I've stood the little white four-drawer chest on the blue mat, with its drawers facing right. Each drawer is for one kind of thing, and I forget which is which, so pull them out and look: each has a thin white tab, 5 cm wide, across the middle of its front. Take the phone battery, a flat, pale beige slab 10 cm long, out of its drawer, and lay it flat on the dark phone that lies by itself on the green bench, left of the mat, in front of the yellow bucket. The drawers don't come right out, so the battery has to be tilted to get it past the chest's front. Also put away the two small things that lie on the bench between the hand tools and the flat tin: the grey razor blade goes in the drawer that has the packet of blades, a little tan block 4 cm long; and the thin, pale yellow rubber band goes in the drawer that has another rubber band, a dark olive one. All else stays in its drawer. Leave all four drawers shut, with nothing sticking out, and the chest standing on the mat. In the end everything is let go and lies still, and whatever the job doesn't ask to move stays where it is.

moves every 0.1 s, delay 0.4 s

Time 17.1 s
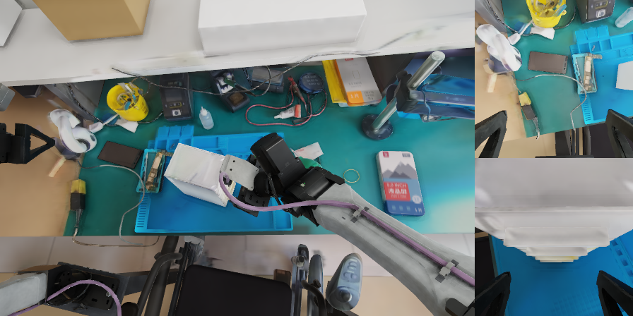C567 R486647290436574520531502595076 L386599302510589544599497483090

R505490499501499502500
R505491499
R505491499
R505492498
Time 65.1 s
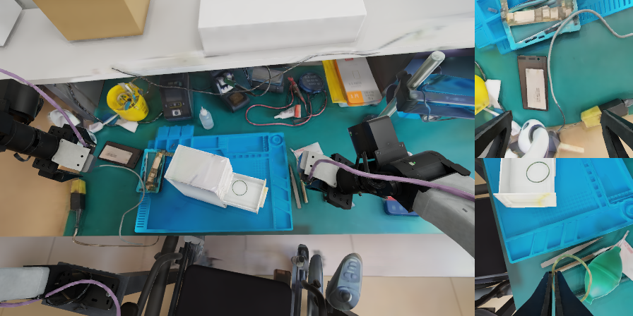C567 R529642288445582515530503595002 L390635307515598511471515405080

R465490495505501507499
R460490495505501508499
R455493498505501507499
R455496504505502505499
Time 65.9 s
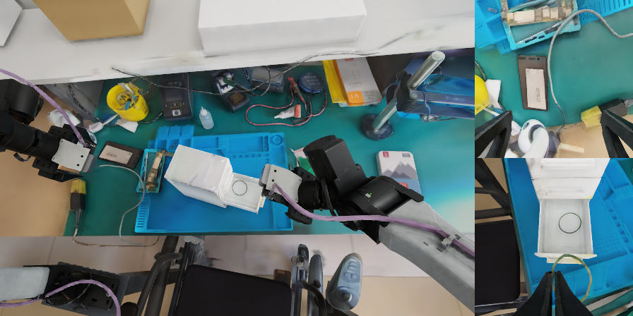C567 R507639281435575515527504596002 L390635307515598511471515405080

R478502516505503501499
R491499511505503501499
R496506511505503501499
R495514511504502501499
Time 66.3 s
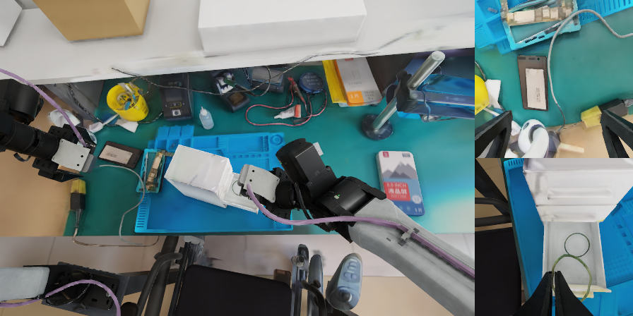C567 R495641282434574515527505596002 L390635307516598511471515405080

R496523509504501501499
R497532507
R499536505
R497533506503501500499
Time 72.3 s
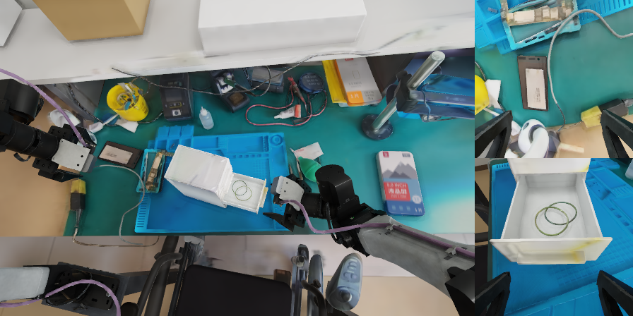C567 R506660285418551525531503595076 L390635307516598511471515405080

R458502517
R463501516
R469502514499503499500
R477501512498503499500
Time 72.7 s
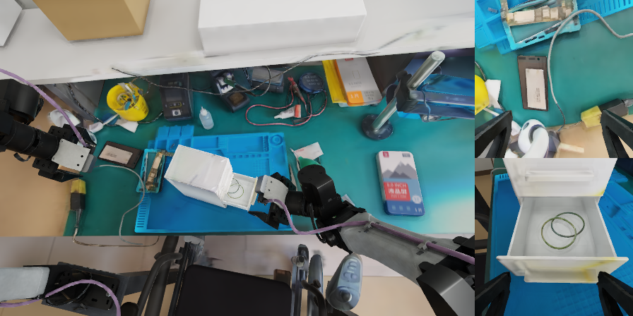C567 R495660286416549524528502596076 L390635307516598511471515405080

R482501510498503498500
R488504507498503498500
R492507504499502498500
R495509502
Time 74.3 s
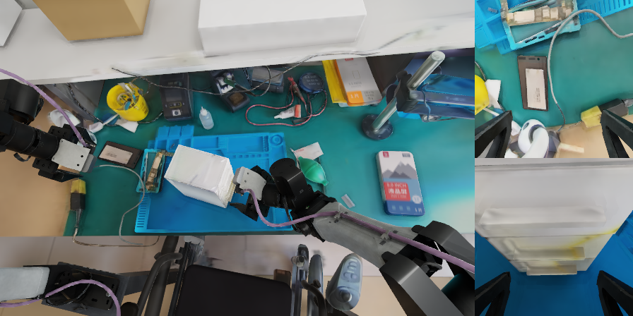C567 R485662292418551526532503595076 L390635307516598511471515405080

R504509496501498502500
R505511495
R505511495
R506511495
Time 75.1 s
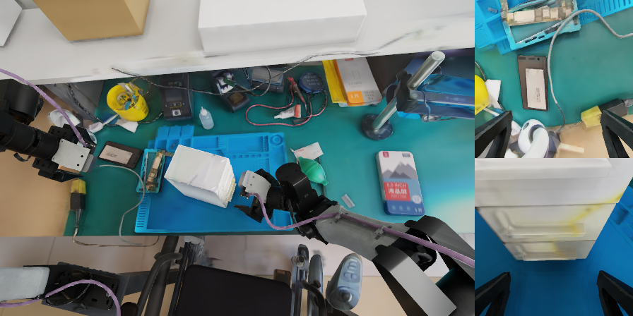C567 R487666291417550526532502595076 L390635307516598511471515405080

R505502496
R505503496
R504502497
R501500498
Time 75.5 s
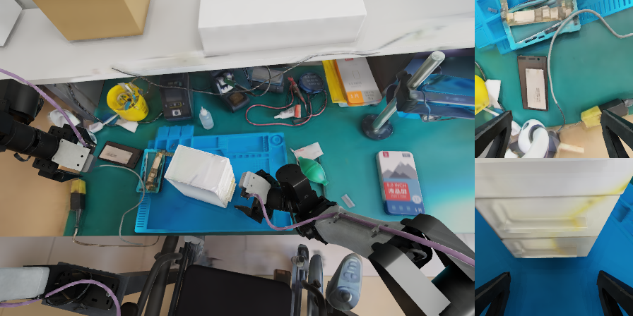C567 R487667291417550527532502595076 L390635307516598511471515405080

hold
hold
hold
hold
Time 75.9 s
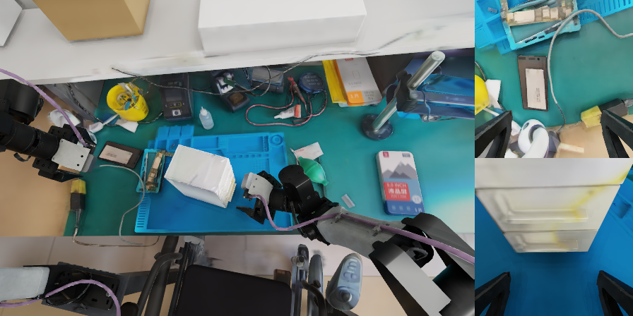C567 R489668290417549526531503595076 L390635307516598511471515405080

hold
R493503499
R485505498
R481505499500500500500
R478502502
R480495509
R484492514502502501500
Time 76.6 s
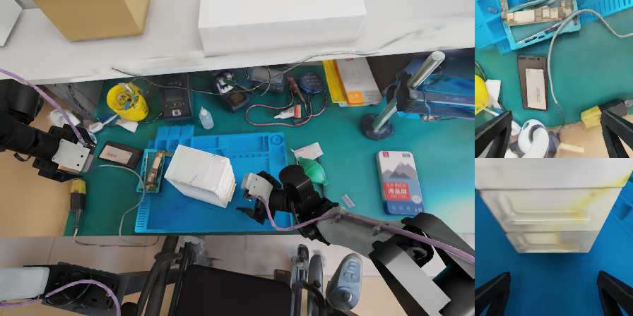C567 R488668290416549525530502595076 L390635307516598511471515405080

R489493513502503500500
R493496509
R496499505
R496499504
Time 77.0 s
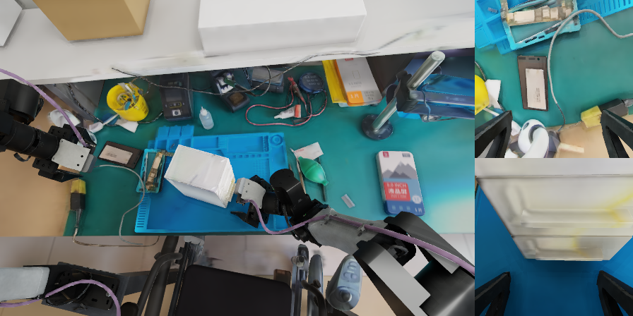C567 R483670288416549522527503596076 L390635307516598511471515405080

R497500504
R497500504
R497499504
R498499503
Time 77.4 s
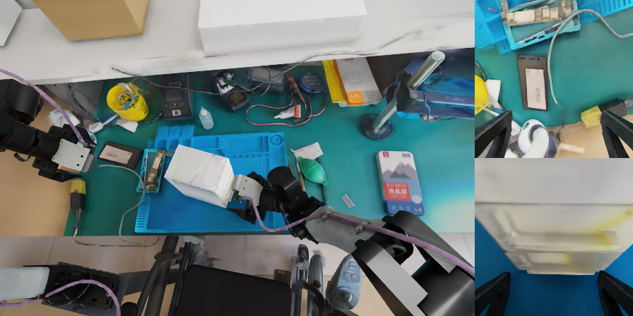C567 R482669290416548524528501596076 L390635307516598511471515405080

R499500502499501500469
R500501500499500500469
R500500500500500500484
R500500498499499501491
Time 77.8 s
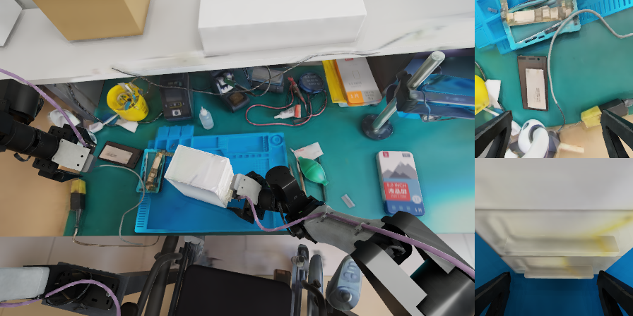C567 R481669291416549525529501596076 L390635307516598511471515405080

R499500498499499501491
R499501498499499501491
R507500497
R515500497
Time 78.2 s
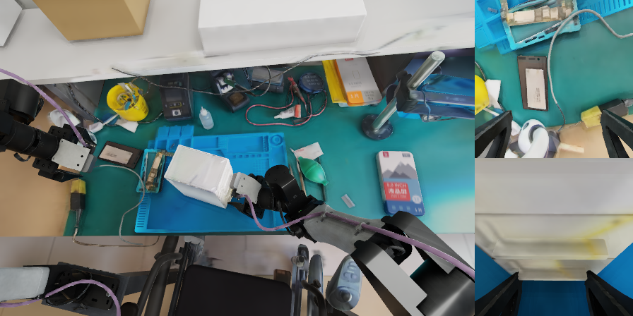C567 R481669292417549526530501595055 L390635307516598511471515405080

R529501493
R539501488
R535500489
R532500490
R529500491
R530500490
R528499491
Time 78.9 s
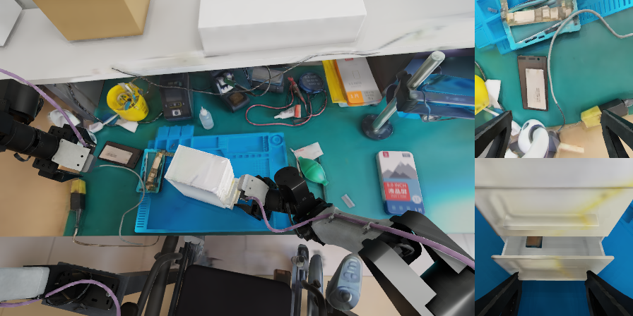C567 R487669290416548525529501596055 L390635307516598511471515405080

R523499493
R520499493
R518499494
R517499494
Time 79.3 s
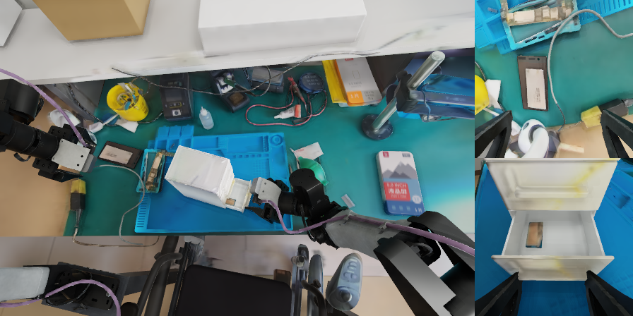C567 R494669288416548525529501596055 L390635307516598511471515405080

R517499493
R517499493
R517498493
R514498494
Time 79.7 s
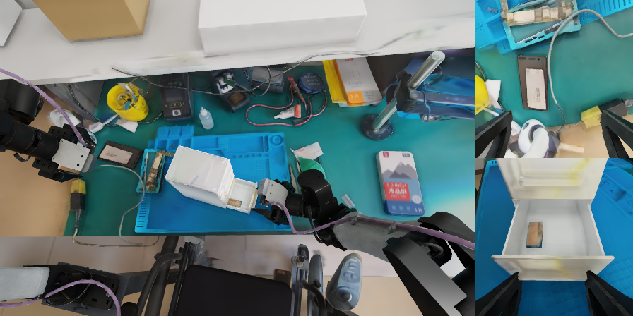C567 R498669287416548525528501596055 L390635307516598511471515405080

R511498495
R508498496
R508498496
R507499496
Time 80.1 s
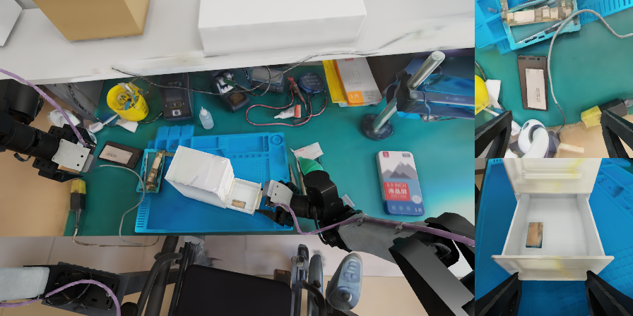C567 R501669286416548524528501596055 L390635307516598511471515405080

R504499497
R501499498
hold
hold
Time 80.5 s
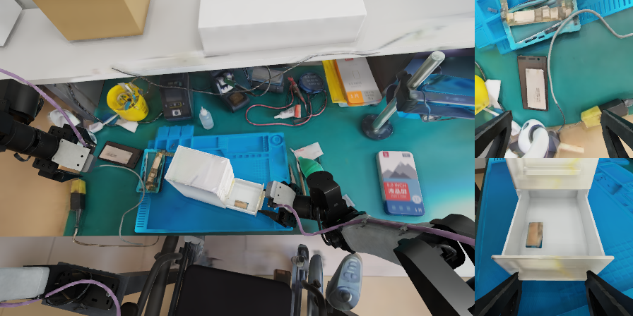C567 R503669285416548525529501596055 L390635307516598511471515405080

R500499499499500500522
R499499499499500500522
R499499500501500500515
R498496503504499501500
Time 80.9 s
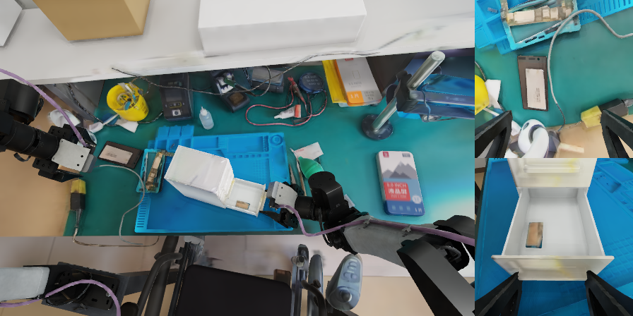C567 R503669285416548525529501596055 L390635307516598511471515405080

R497495504505499501500
R497494504505499501500
R508485501503501499500
R519476497502502498500
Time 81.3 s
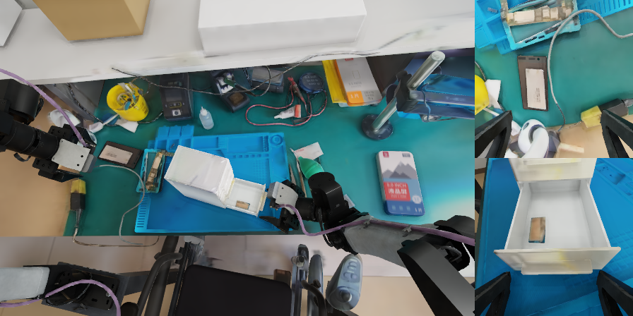C567 R504670284417550523530505595076 L390635307516598511471515405080

R527466494498506494500
R530464494494510490500
R529469491488513485500
R531477489483516481500
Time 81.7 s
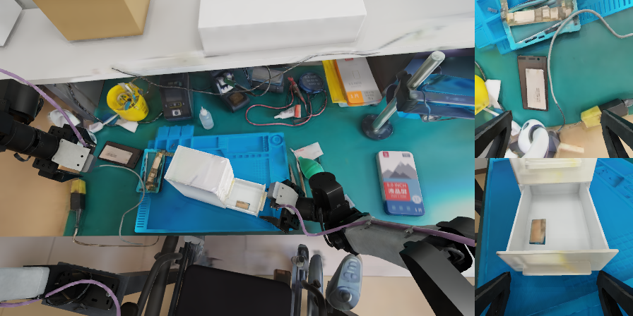C567 R505668284416549524530504595076 L390635307516598511471515405080

R538491492479519479496
R543498496479520478500
R550510498479521478490
R556518498479521477492
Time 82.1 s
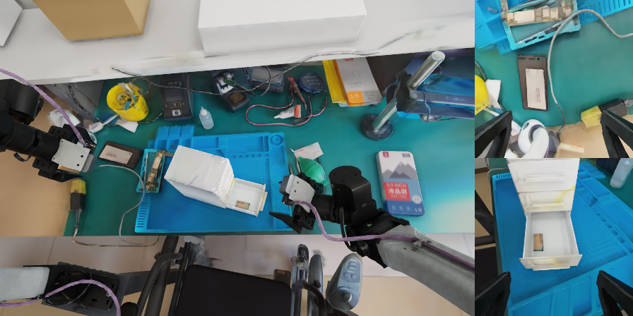C567 R512651283421553531537502593076 L390635307516598511471515405080

R542518497484516482500
R542515499485515483493
R544511501486515483493
R535506503490512487500
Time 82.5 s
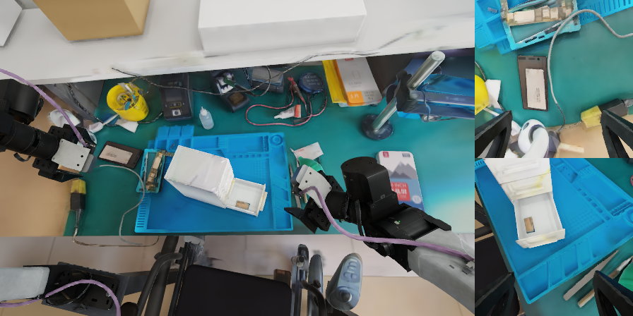C567 R523646283437570534553508584067 L390635307516598511471515405080

R540508503489514485492
R542512500486515484492
R535510501488512486500
R537512502488513486493
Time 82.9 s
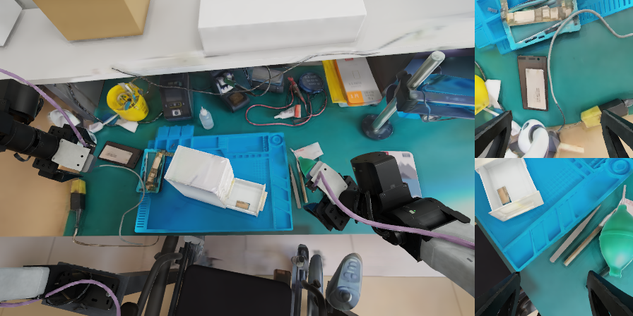C567 R535649283452582531566510575058 L390635307516598511471515405080

R536514498487512486493
R536514498487512486500
R528511499490509488500
R524510498491507489492
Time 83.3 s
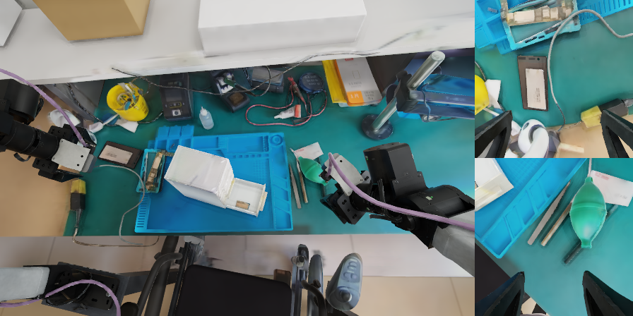C567 R545649285465589530575508565049 L390635307516598511471515405080

R521510498491507490492
R522509499492507491500
R521508499492507491500
R519508498493506492500
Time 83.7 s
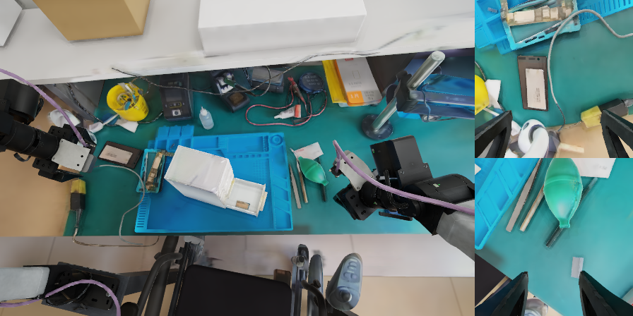C567 R553651285476594526582506557042 L390635307516598511471515405080

R517507499493505492500
R517507499493505492500
R517507500493505492500
R514507499494504493500
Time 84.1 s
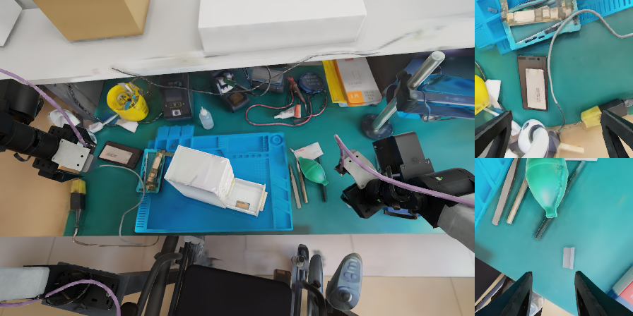C567 R557652285482596523585504553037 L390635307516598511471515405080

R511507498495503495500
R509506498495502495500
R508506498496502496500
R507506498496502496500
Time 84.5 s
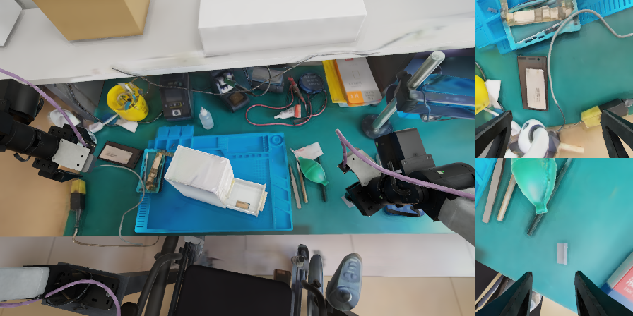C567 R559652286485597521586503550037 L390635307516598511471515405080

R507506499496502496500
R506505499496502496500
R504503500498501498500
R502501499
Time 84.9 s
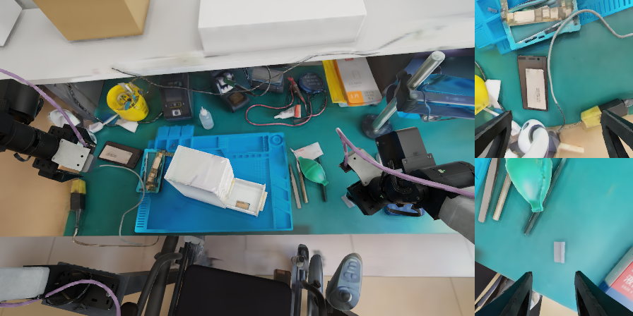C567 R560652286487597520587502549037 L390635307516598511471515405080

hold
hold
hold
hold
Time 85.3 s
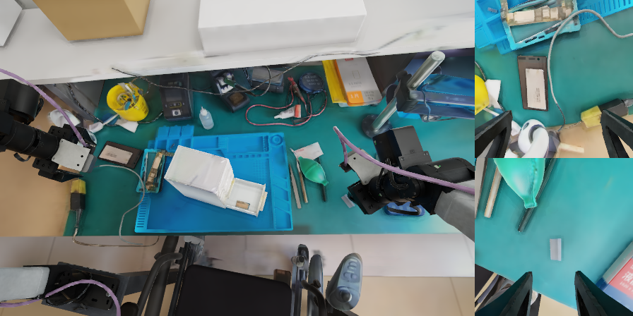C567 R562654286490598518588501548037 L390635307516598511471515405080

R500513499
R501527498
R501538497
R501541498
R500532502501499500500
R500525504503498500500
R500520505503498501500
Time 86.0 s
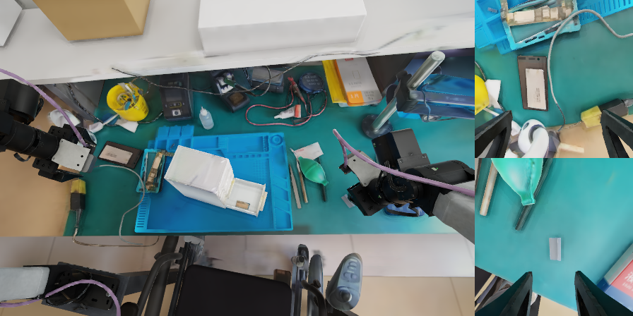C567 R562657284490598516588501548037 L390635307516598511471515405080

R500519502
R500517501
R499513500
R499512499
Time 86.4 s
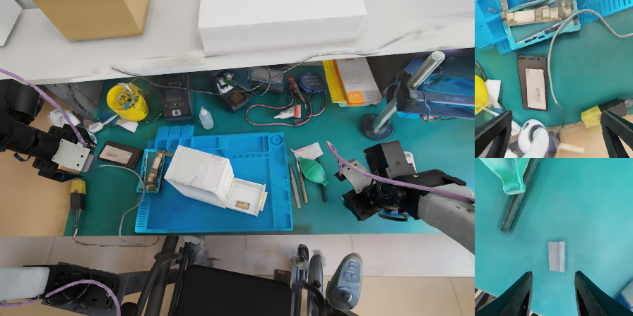C567 R563667284491598515588501547037 L390635307516598511471515405080

R499513498
R500515496
R500516495
R499513496
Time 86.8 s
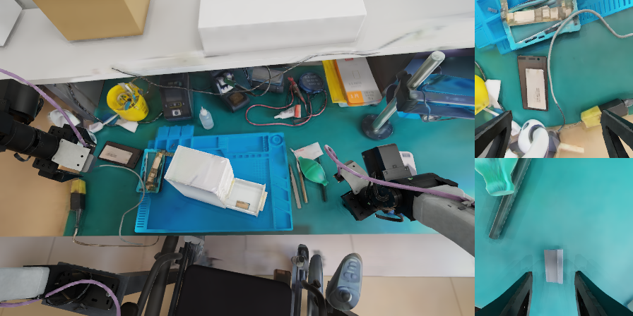C567 R563670285490598516588501547037 L390635307516598511471515405080

R499509497
R499507498
R499506498
R499507498
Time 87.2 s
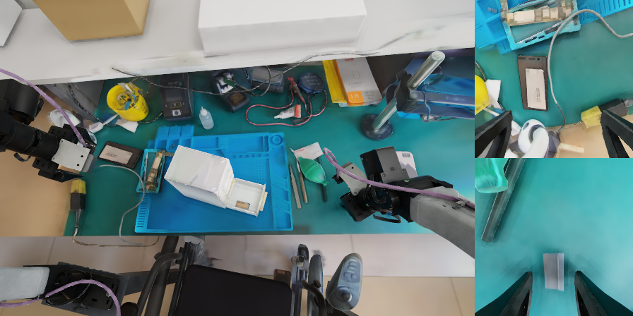C567 R563673284490598516588501547037 L390635307516598511471515405080

R499507498
R499507498
R499507498
R499507498
R500506497
R500506496
R500506495
R500506495
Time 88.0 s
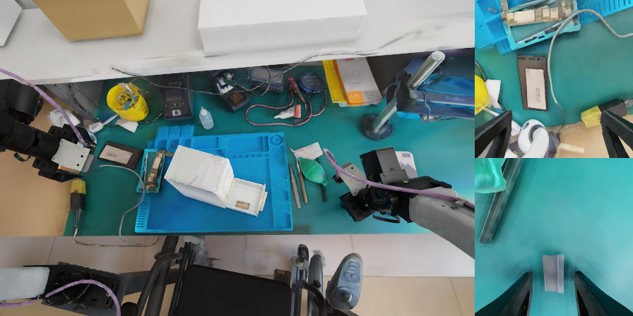C567 R563673285490598517588500547037 L390635307516598511471515405080

R500506495
R500506495499500499473
R500506495499500499473
R501506494498500499486
